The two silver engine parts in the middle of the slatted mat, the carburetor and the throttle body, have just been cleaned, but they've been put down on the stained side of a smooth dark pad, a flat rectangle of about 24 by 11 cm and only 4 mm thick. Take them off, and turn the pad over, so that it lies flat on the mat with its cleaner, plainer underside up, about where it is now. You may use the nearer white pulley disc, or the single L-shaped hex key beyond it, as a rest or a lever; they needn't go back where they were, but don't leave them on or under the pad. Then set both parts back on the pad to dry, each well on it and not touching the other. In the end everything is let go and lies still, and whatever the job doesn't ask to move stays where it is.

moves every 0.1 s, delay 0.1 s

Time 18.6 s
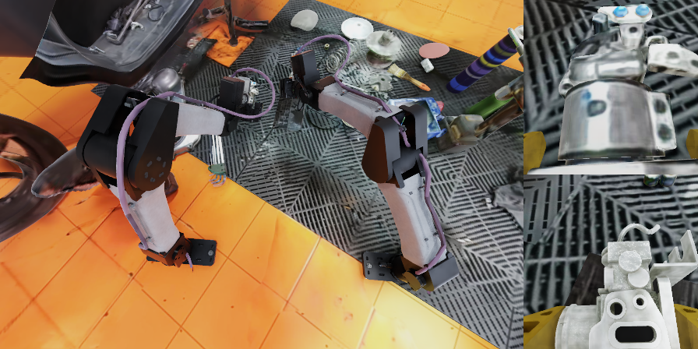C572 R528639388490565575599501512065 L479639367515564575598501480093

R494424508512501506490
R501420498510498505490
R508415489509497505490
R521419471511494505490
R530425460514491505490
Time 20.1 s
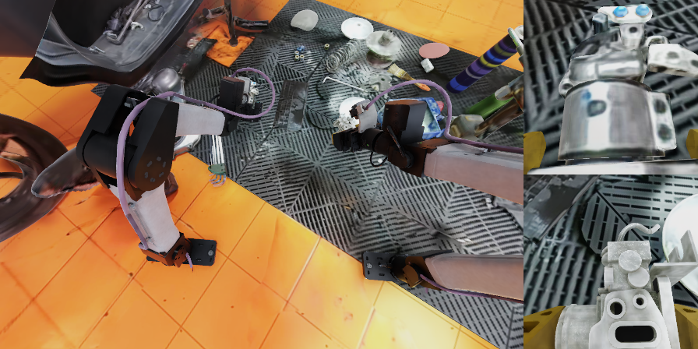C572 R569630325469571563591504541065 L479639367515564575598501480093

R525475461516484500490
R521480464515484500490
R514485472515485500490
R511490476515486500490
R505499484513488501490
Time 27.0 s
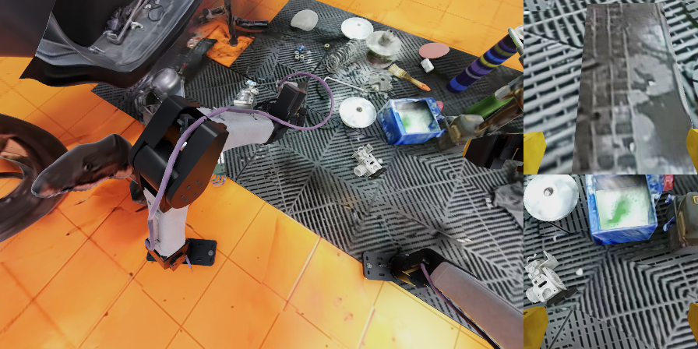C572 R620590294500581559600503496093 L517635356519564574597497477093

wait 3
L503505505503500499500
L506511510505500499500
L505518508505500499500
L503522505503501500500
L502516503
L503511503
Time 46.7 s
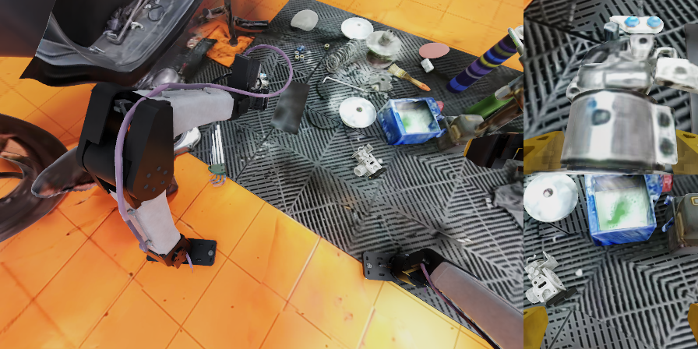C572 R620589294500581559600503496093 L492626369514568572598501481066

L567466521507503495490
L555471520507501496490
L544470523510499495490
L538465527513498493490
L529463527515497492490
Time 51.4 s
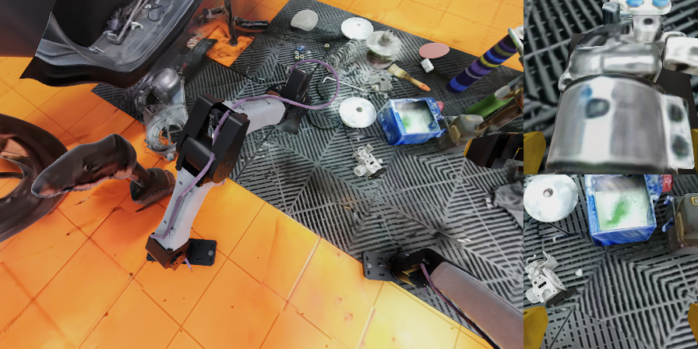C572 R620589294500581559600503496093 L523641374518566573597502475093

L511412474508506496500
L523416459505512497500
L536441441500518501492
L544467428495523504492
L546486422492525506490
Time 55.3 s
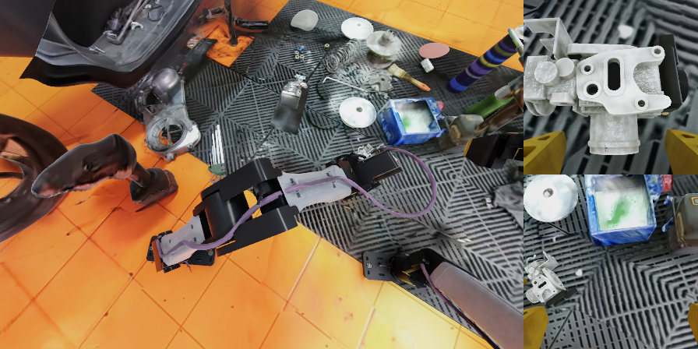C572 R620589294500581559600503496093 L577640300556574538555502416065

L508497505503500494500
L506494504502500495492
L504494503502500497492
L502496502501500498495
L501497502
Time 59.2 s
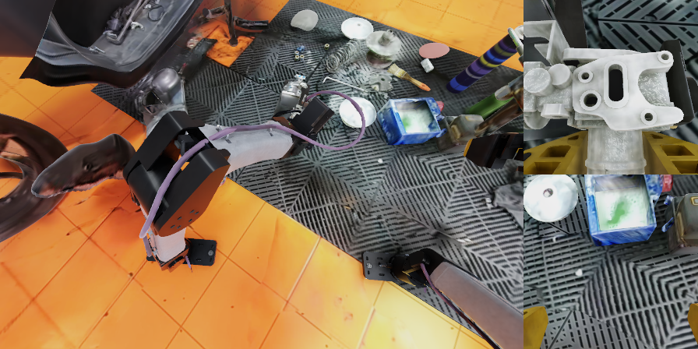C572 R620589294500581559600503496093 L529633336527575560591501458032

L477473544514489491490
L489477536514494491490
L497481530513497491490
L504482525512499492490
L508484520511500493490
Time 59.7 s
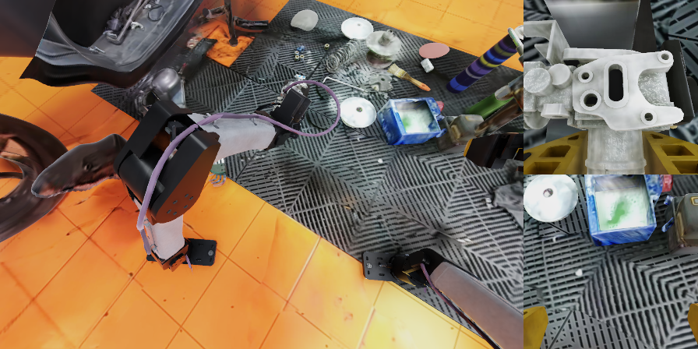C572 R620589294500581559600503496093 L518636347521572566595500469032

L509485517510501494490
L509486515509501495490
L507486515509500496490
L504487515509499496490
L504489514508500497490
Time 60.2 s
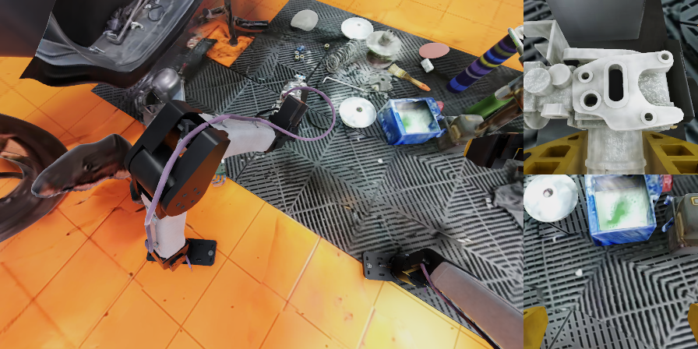C572 R620589294500581559600503496093 L518640347521572566595501469032

L502494511507500498490
L500499508504500499490
L498504505502500500490
L497508503500500501490
L496511501499500502490
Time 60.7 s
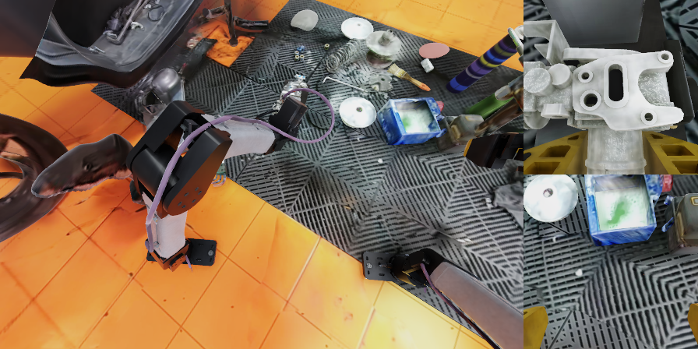C572 R620589294500581559600503496093 L518641347522570568595502468032

L500504503500500501534
L504497504501500499534
L503497504501500499529
L503494504
L503493504
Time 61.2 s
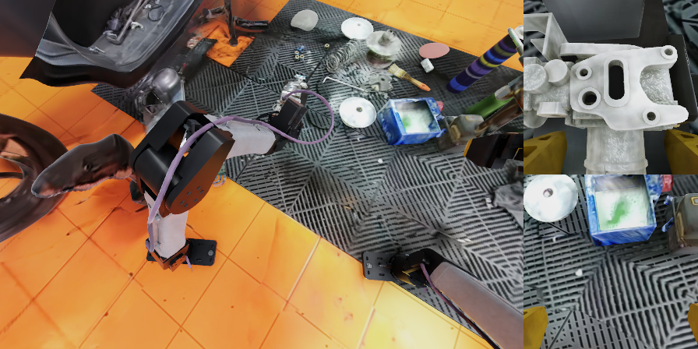C572 R620589294500581559600503496093 L518642347521570568595502468064

L503493504
L503494504
L503493504
L503493504
L503494504
L503494504
L503493504
L503494504
L503494504
L503494504
L499485500504500498500
L496476496506500497500
L494462491507499497500
L494445489508499497500
L494431482508499496507
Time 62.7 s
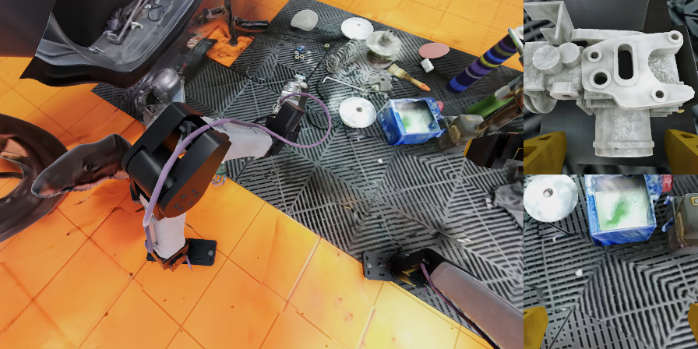C572 R620589294500581559600503496093 L516639345522568570595502469064

L492428472507499496507
L481440465504499498511
L472453464501498500508
L463475480500498501506
L459490496500499501500
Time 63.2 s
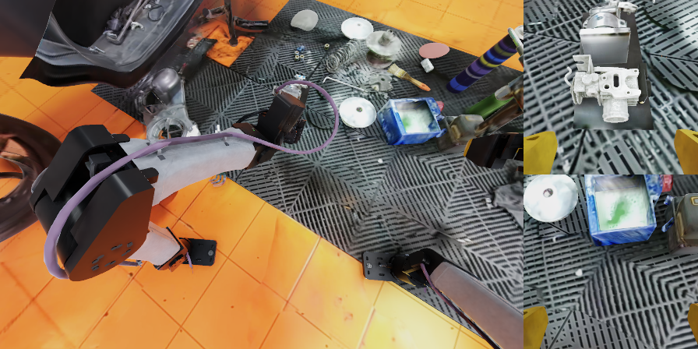C572 R620589294500581559600503496093 L512618335526562574595499467078

L464501506499499502500
L470503511499500502500
L485496509500502501500
L492494506500504501500
L497493503500504501500
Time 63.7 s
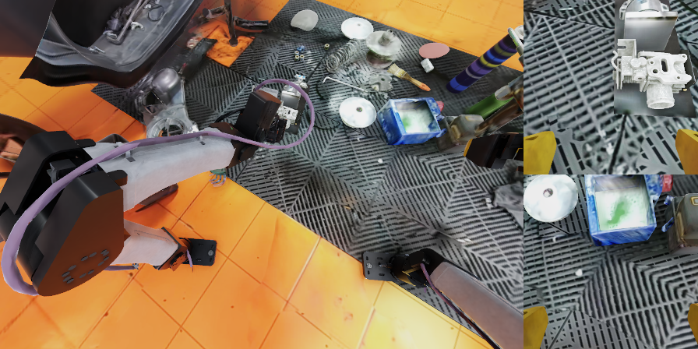C572 R620589294500581559600503496093 L500620337521565573596501471079

L499493501501503501500
L500493500
L501492500
L501492500
L501493500
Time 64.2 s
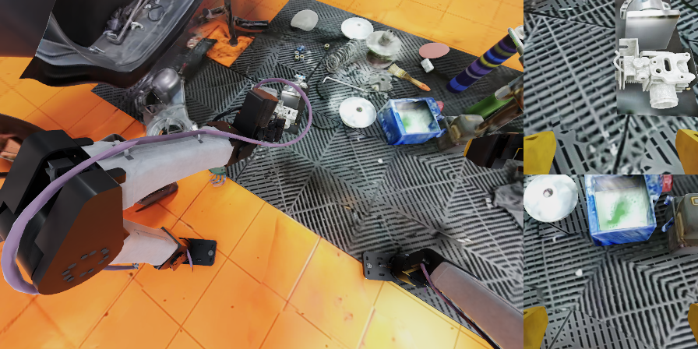C572 R620589294500581559600503496093 L499620337522566572595502470079

L501493500
L501493500
L501492500
L501492500
L501493500
L501493500
L501493500
L500493500
L501493500
L500493500
L500493500
L500493500
L500493500
L500493500
L500493500
L500493500
L500494501
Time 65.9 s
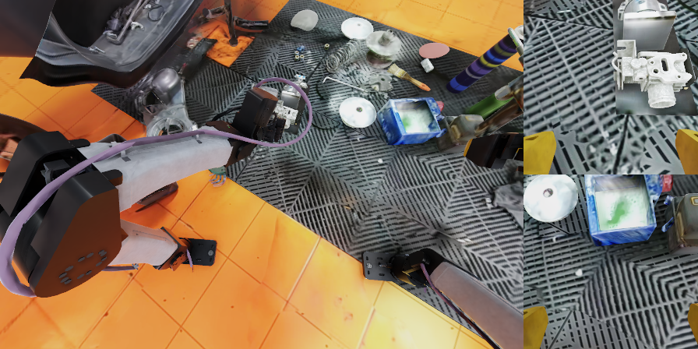C572 R620589294500581559600503496093 L499619337523565572595502468079

done
